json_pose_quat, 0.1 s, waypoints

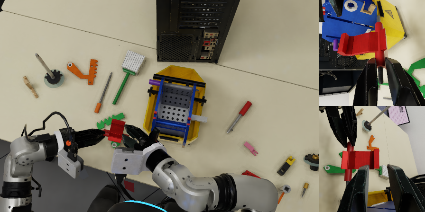R 239 98 205, 43 79 -43, 72 -2 69, 22. L 226 167 146, 55 -76 -34, -45 7 -89, 12. Camera 81 -28 942, 31 10 -95, 30 -96 0
{"right": {"position": [0.239, 0.098, 0.205], "rotation": [0.053, -0.477, -0.698, -0.531], "gripper": 0.022}, "left": {"position": [0.226, 0.167, 0.146], "rotation": [0.083, -0.377, 0.728, -0.567], "gripper": 0.012}}

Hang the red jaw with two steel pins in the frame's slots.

{"right": {"position": [0.246, 0.114, 0.195], "rotation": [0.056, -0.478, -0.696, -0.533], "gripper": 0.021}, "left": {"position": [0.226, 0.167, 0.145], "rotation": [0.085, -0.381, 0.724, -0.569], "gripper": 0.000}}
